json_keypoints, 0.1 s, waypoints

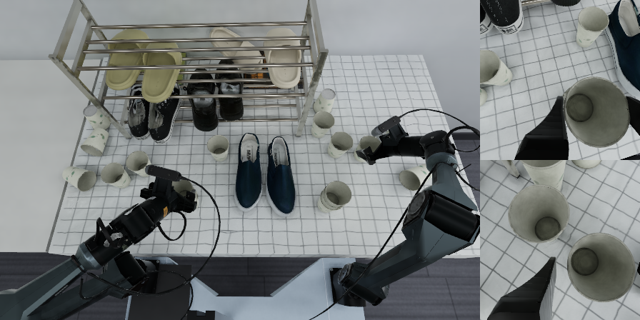R 414 -405 85, 42 30 -86, 56 -83 -1, 98. L 214 185 167, 57 -14 -81, -22 -97 1, 72. Camera 1 -4 869, 41 3 -91, 4 -100 -2
{"right": {"points": [363.5, -440.9, 187.5, 380.9, -356.5, 85.1, 447.6, -454.4, 84.2]}, "left": {"points": [145.5, 201.3, 264.2, 203.4, 139.9, 167.3, 223.8, 229.6, 166.3]}}

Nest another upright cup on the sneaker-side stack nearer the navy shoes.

{"right": {"points": [362.3, -438.8, 183.9, 388.7, -367.1, 80.9, 439.0, -442.4, 81.2]}, "left": {"points": [147.9, 197.8, 246.7, 207.7, 138.8, 149.8, 227.3, 227.2, 150.4]}}
